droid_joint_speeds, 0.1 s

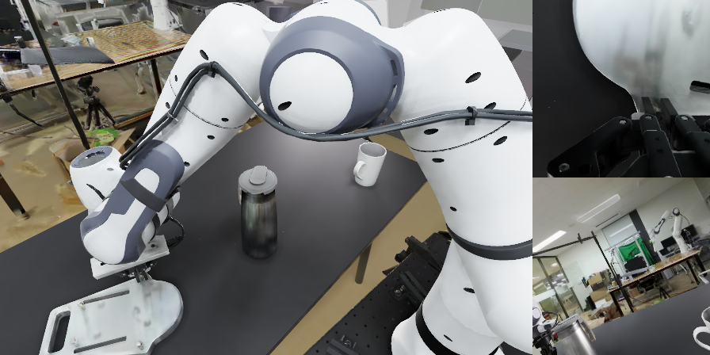R joints 29 39 5 -106 -3 145 49, 525 357 38, -1 0 -100, 24 97 0, 13. Camera 5 398 687, 60 -49 -63, -63 -78 0

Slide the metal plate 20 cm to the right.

[-0.04, -0.15, -0.08, -0.27, 0.08, 0.12, 0.19, 1.00]
